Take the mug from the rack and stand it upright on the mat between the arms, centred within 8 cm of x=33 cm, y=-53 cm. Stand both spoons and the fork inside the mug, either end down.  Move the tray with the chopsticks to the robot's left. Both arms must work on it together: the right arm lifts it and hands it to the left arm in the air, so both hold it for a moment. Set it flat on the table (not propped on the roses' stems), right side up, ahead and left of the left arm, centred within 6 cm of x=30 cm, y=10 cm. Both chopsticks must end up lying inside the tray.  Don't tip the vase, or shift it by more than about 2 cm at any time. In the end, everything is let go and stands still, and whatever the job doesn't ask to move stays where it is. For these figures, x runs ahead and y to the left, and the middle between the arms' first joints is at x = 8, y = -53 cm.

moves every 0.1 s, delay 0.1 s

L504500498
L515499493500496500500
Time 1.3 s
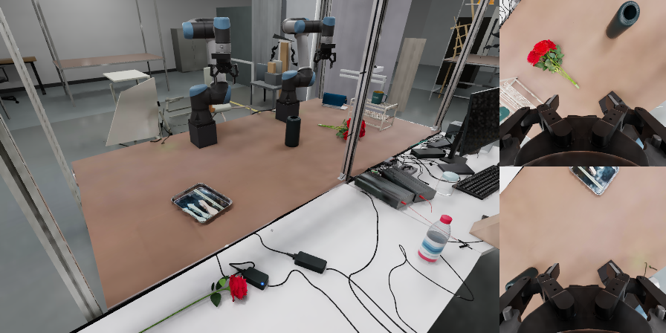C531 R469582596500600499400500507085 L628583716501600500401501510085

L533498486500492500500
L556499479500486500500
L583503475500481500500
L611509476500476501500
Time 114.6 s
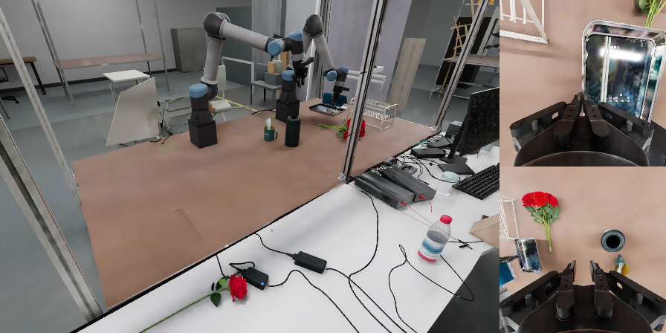C531 R583598669521596517425528440027 L676670785480596482430473434003

L492520540
L494512525
L496507513
L498504507
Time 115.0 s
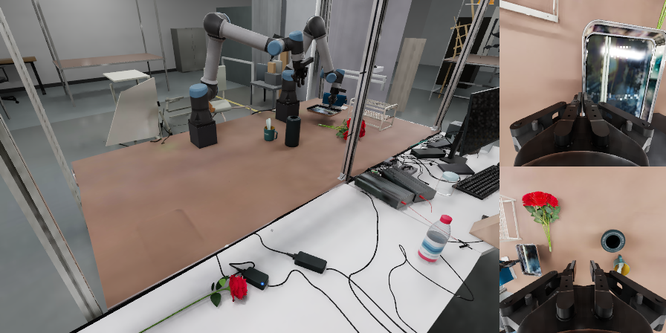C531 R583598669521596517425528440027 L674675796480596481430472434003

L498502504
L498502503
L499501502
hold
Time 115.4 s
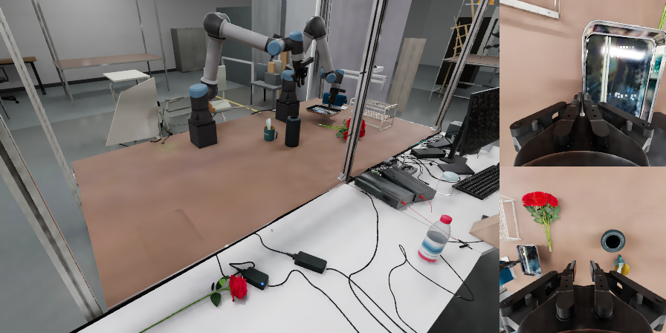C531 R583598669521596517425528440027 L674676797480596480430472434003

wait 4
L501515499
L501544499
L500559499
L500552499
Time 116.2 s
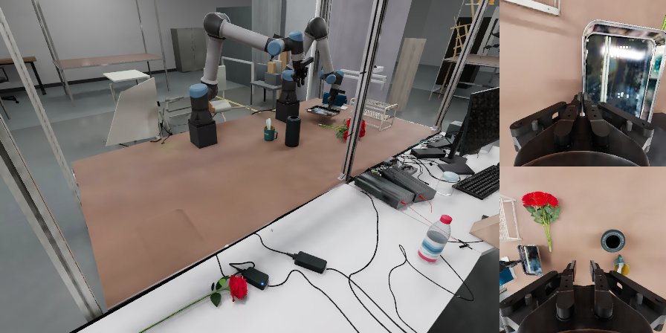C531 R583598669521596517425528440027 L674680798480596481430472434002

L499537499
L500521499
L500510499
L501505499
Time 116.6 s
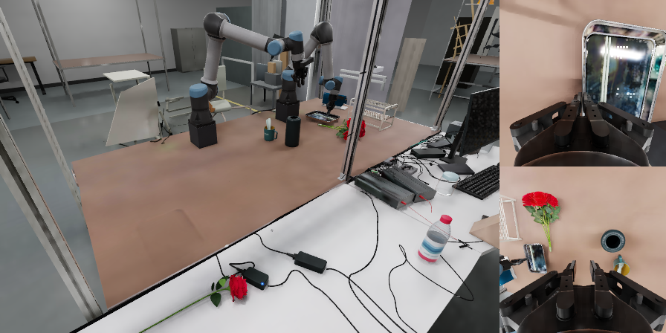C531 R583598669521596517425528440027 L673690798480596481430472434002

L501502499
hold
hold
hold
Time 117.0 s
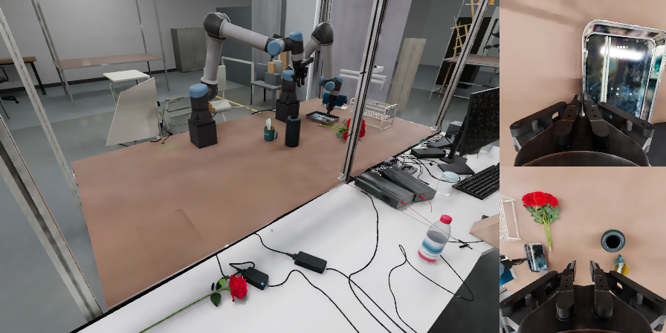C531 R583598669521596517425528440027 L673691798480596481430472434003

hold
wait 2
L500499500500500500523
L500499500500499500523
L500499500500499500523
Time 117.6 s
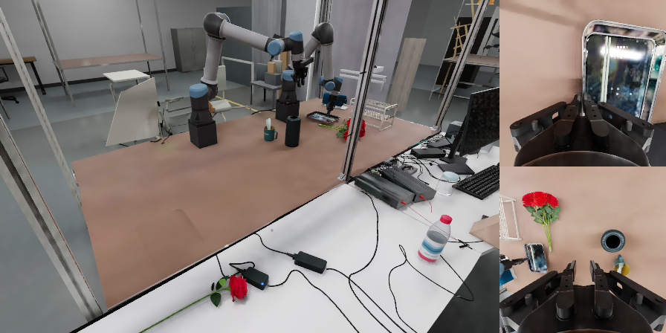C531 R583598669521596517425528440027 L673691797480596481430472434003

L500499500500500500523
L500500500500500500514
hold
hold
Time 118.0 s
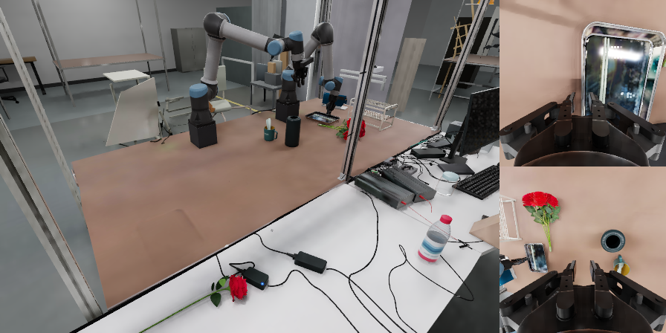C531 R583598669521596517425528440027 L674691797480596481430472434025

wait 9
L502490503
L504480505
L504460507
L502443509
L494431509
L486423508
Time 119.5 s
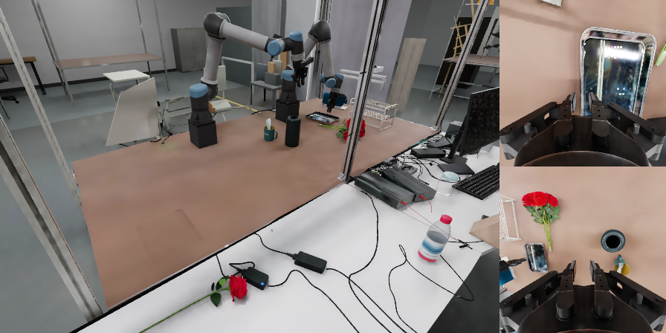C531 R583598669521596517425528440027 L674683798480596481430472434026

L479420507
L474419506
L478438505
L483458504
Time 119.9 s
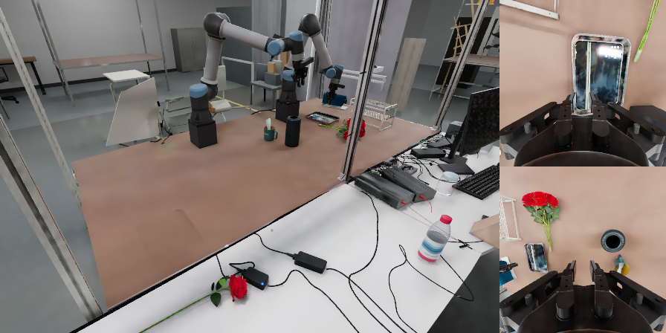C531 R583598669521596517425528440027 L670665800480596481430472434026

L489476503
L494488502
L496494502
L498497501
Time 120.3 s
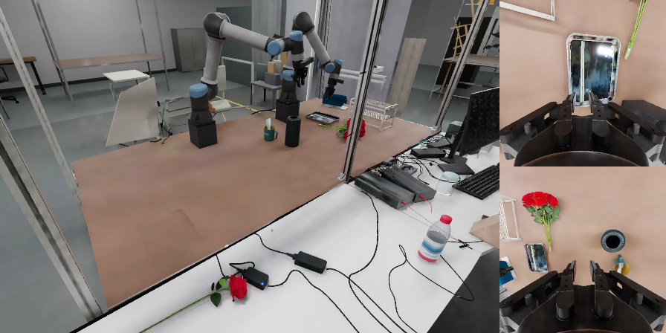C531 R583598669521596517425528440027 L667657800480596481430472434026

L498498501
L499500501
hold
hold
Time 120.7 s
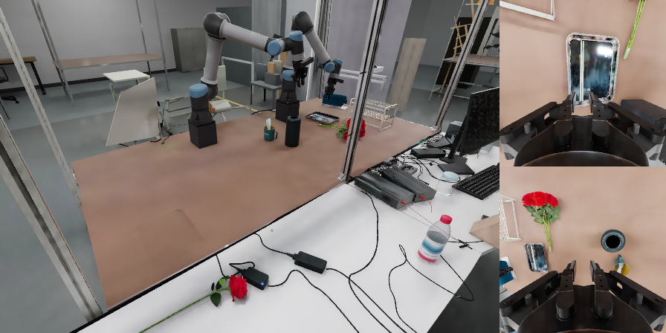C531 R583598669521596517425528440027 L667656801480596481430472434026

hold
hold
hold
hold
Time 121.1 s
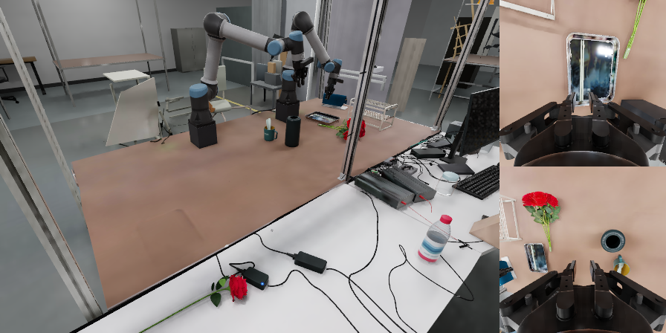C531 R583598669521596517425528440027 L667656801480596481430472434026

hold
hold
hold
hold
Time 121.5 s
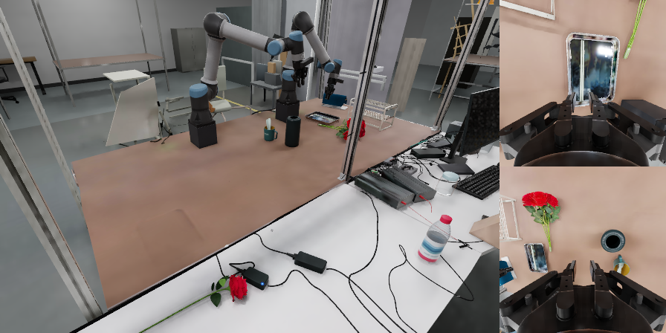C531 R583598669521596517425528440027 L667657801480596481430472434026

hold
hold
hold
hold
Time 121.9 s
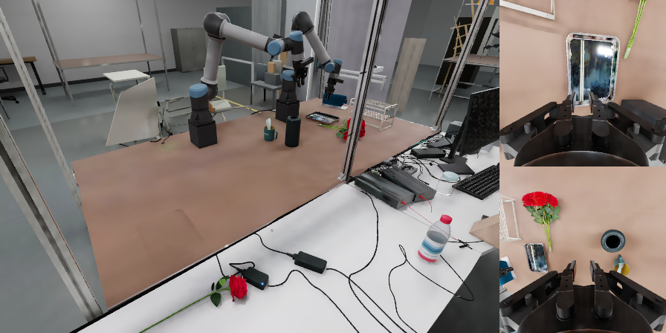C531 R583598669521596517425528440027 L667657801480596481430472434026

done
